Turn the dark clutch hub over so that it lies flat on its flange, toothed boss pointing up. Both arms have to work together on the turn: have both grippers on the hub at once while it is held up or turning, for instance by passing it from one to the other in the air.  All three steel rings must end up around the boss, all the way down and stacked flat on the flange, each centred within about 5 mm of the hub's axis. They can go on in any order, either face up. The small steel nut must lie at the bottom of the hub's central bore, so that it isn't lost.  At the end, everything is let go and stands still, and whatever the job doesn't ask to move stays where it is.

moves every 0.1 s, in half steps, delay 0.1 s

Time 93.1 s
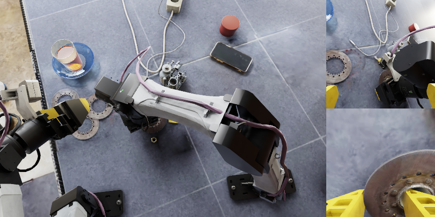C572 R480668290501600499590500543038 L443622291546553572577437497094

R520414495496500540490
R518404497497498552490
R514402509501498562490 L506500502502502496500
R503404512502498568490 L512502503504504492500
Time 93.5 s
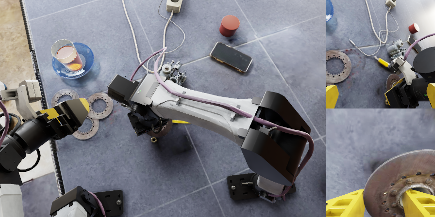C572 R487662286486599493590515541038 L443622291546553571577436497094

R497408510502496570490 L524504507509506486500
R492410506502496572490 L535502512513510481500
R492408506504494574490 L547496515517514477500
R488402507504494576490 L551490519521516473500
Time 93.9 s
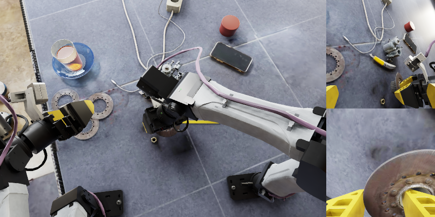C572 R493656285463592490585538537038 L448626291553548570571430494094

R488398507506494578490 L555488519522520471500
R486394507508494581490 L555486517522522469500
R488394505508492581490 L557482513520524469500
R488390505510492581490 L557482511520524469500
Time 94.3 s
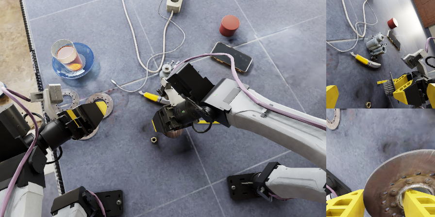C572 R497651284439579489573561532038 L457628292567535566557420484094

R488386505510492583490 L560482507518528471500
R490382503512492585490 L560482505516530471500
R492378504512490585490 L560480501513532473500
R494374502514490585490 L562480495513532473500
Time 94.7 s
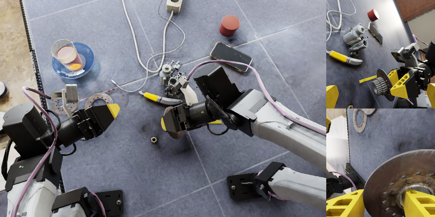C572 R500646283420559489555579527038 L467630291581522555541412476094

R496370502516490585490 L563480491511534475500
R500366498518490585490 L561480487511536477500
R502366498520488583490 L559478485511538479500
R504368498522488577490 L553478483511536481500
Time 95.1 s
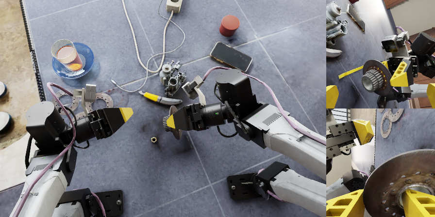C572 R501640283406533491531593520038 L477632289592511539523407473094

R502376498527488564490 L539476486513528487500
R502384496531488552490 L531476486515522489500
R502398496532488544490 L529476486514520493500
R504414496530490536490 L529484486510520493500
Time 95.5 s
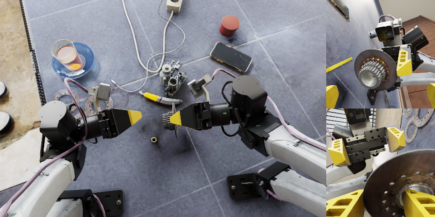C572 R501633283401514491512597520038 L483632286597505525513405470094

R506428496528492530490 L523486487508516494500
R506434498527494525490 L514488493508510494500
R506440500529496522490 L515488491508510496500
R506444500527496519490 L517492491508510496500
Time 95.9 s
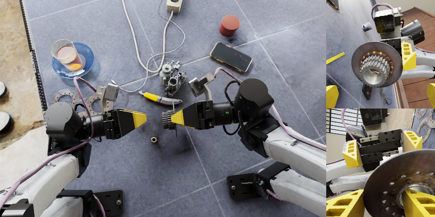C572 R502630282401508489505598520038 L486631285598502518508405469094

R506448500527496517490 L519492491506512496500
R506452500527498517490 L514494493506510496500
R504454502527498515490 L508492494506506498500
R504454502525498515490 L506490496508504498500
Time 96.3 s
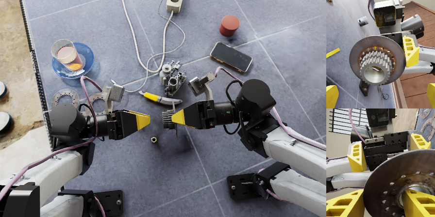C572 R502629282401506489504598520038 L488632284599501512505405470094

R504454502525498515490 L504490498506502498500
R504454502527498515490 L504490500506500498500
R504454502527498513490 L504494502
R504456502527498513490 L504496502
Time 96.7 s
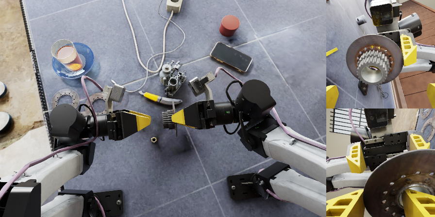C572 R502629282401506489503598520038 L488631283599500511504405469094

R504456502527498513490 L504496502
R504456502527498513490 L502496502
R504456502527498513490 L502496502
R504456502525498513490 L502496502
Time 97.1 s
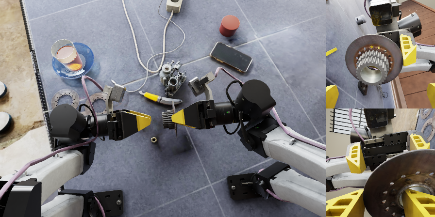C572 R502629282401505489503598520038 L489631283599500511504405469094

R504456502525498513490 L502496502
R502460502523500513490 L502496502
R502462502521500511490
R502464502519500511490
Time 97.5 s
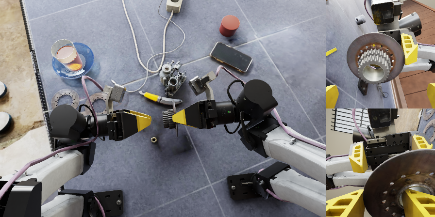C572 R502627282401504488501597523038 L489631283599500511503405468094

R502468502518500509490
R502468502518500509490
R502468502518500509490
R502468502518500509490
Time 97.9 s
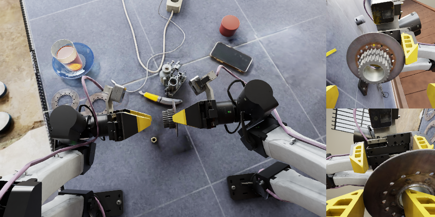C572 R502627282401504488501597524038 L489630283599500511503406467094

R502468504518502509490
R502468504518502509490
R502468504518502509490
R502468504518502509490 L502502500
R502468504518502509490 L504502500
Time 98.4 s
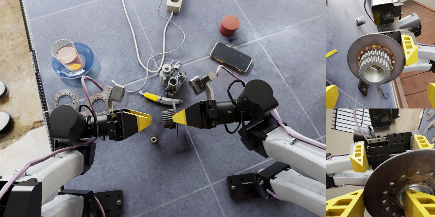C572 R502627282401504488500597524038 L489630283599500511503406467094

R500472504516502509490 L510500501
R500478504514500507490 L516500503
R498486504508500502490 L522500505
R498490504 L524500509
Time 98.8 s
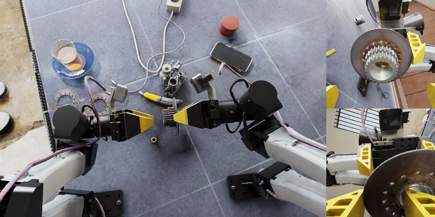C572 R502624282401501488498595530038 L491630282599500510503406467094

R498492504 L523500513
R498494504 L523498515
R498498504 L525494517
R498498504 L525492517
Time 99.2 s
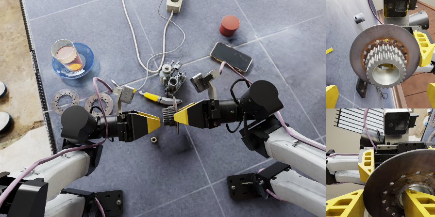C572 R502624282401501488497595531038 L495631282600500510503405468094

R498498504 L525492519
R498498504 L521494517
R498498504 L517494517
L517496517
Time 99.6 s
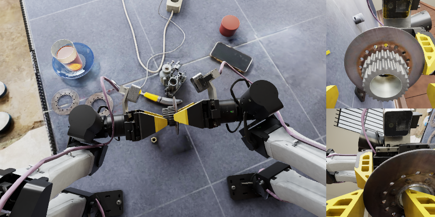C572 R502624282401501488497595532038 L499631283599500510503405468094

L517496517
L517496517
L511494515
L509492515
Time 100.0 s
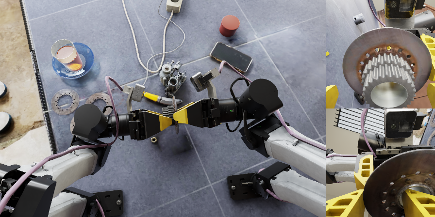C572 R502624283401501488498595531038 L501631283599500511503405469094

L505492512
L505492512
L503494510
L503494510
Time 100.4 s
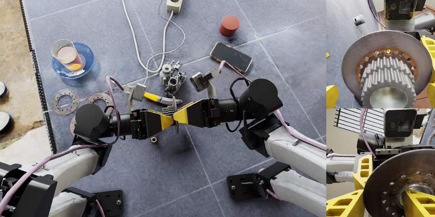C572 R502624283401501488498595531038 L502631284599500511504405469094

L502494508
L502494508
L502494508
L502494508
L502494508
L502494508
L502498506
hold
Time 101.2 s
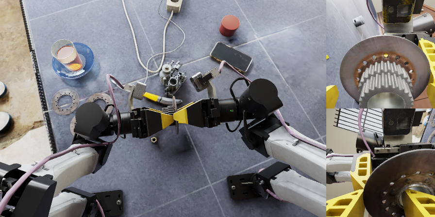C572 R502624283401501488498595531038 L502630285599500511503406467094

hold
hold
hold
L500500502502502500460
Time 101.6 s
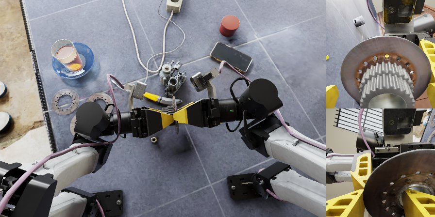C572 R502624283401501488498595531038 L502630285599500511504406467094

L500500500502502500460
L500500500502500500460
L498500498500500500460
L498504498498500502460
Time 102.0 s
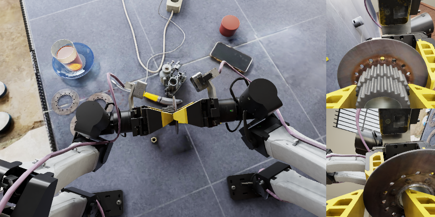C572 R502624283401502489498595530038 L502630285599499511503406466050

R500496498 L498504498498500502460
L498504498496500502460
L498504498
L498504498
L498504498
L498504498
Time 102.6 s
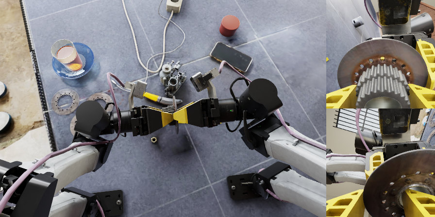C572 R502624283401502489498595531038 L502630285599499511503406465050

L498504498
L498506498
L498506498
L500506498
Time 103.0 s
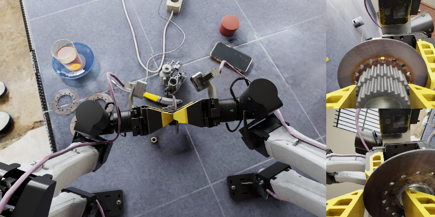C572 R502624283401501489498595531038 L502630285599500511503406465050

L500506498
L500506498
L498506498
L498506498
L498506498
L500506498
L500506498
L500506498
L498506498
L498506498
R500500500500500502514 L500506498
R500500500500500502512 L500506498
R500500500500500500511 L500506498
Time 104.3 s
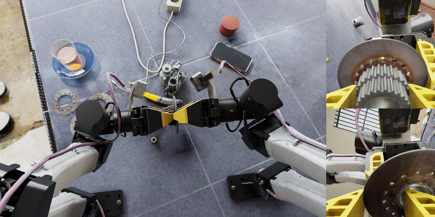C572 R502623283401501488497595531050 L502630285599501511504406467050

hold
hold
hold
hold
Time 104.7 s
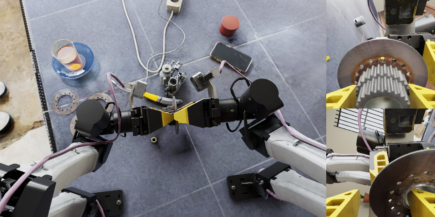C572 R502623283401501488497595531050 L502630285599501511504406467050

hold
R506504502
R512504503
R524502503
R536504506
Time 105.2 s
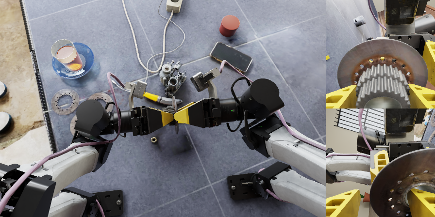C572 R503623283401501488497595531050 L502630285599500511504405468050

R548508509500506498500
R552520507496508496500
R552544509487514487500 L502486504512502501490
R549564513479520483500 L504484502516502505490
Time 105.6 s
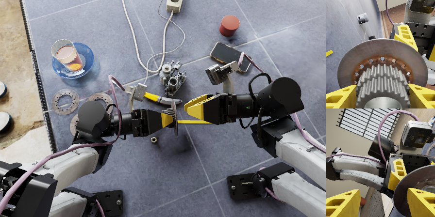C572 R512616286400499496497589546049 L502634284599504511506404474050

R547582515473528475500 L506492498517506517490
R547594519472534470500 L508492498521508525490
R549602521468538466500 L512500495522512535490
R551604525468542462500 L515518491518514545490
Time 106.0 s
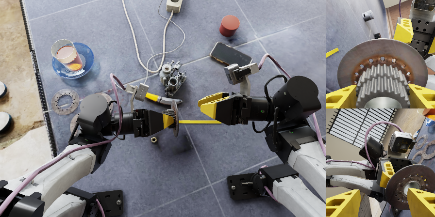C572 R519619289401505511510587549049 L503633284599512510515406468050

R555608521466540456500 L513536483511514553490
R557610515466538452500 L509542476507516556490
R562612505465532450500 L505540474509516557490
R564614495463528448500 L503532474511518555490
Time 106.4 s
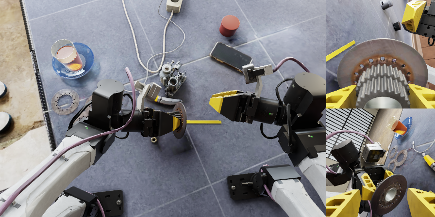C572 R528624295408522532536582545049 L506640283592539505538414465050

R565614485461522446500 L503530476511518553490
R565612475459516444500 L503532478509518553490
R566610467455508444500 L503532482509516553490
R566608459453504445500 L503528484509516553490
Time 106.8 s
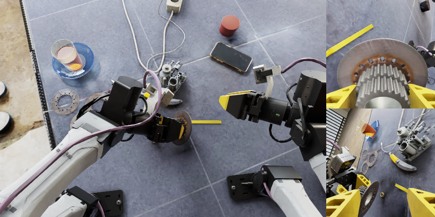C572 R538631297421545542560570538049 L507647279578563500557429459050

R565602449451496447500 L505524488511516553490
R563598439447490449500 L505520490511514553490
R562588431445484451500 L505520490509514551490
R560580425444478455500 L501522490509512553490
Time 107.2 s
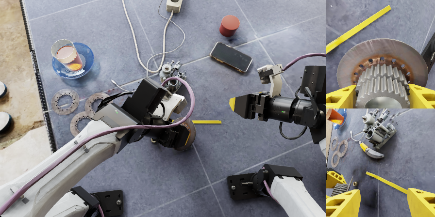C572 R549639297438570536578553532049 L509653277555583497572451451050

R556574417440474461500 L499522490507512552490
R553568411438470467500 L499522490507512552490
R545558410437468475500 L497520490507512554490
R537552408439468479500 L497520490507510554490
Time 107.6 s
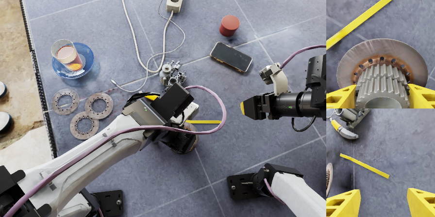C572 R558644296449583522584542535049 L510658275535594497577470444050

R525542411445474487500 L493520490507508552490
R515534413448480493500 L489522489507506552490
R504526420452488499500 L484524491506504546490
R496522428456494504500 L482526493504502540490
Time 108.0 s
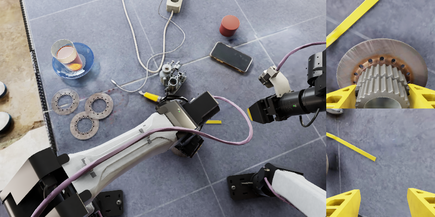C572 R563646293456589510584536541049 L513664273512599499578490438050

R492520431458498506500 L480528495503500528490
R490520433460500508500 L480524497501498520490
R487520435460500508500 L482514499501498514490
R487518437460502508500 L486514497501500510490
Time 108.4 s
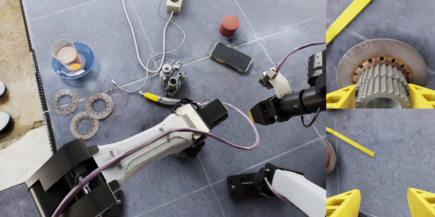C572 R563646292457590509583536542049 L512669274504600500578497438050

R487518437460502508500 L486518495500500508490
R487518437460502508500 L484520491497500510490
R487518437460502508500 L483522489497500510490
R487518437460502508500 L483520489497500510490
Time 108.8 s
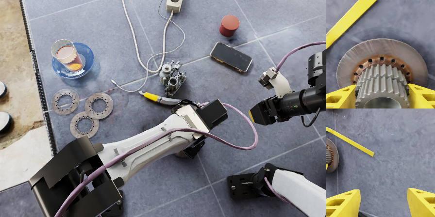C572 R563647292457590508583536542049 L513671274504600501578497438050

R485518437460502508500 L483514489497500510490
R487516441464502508500 L482512491497500510490
R489512447470502506500 L484514491497500510490
R489508451474502507500 L483514489497500510490
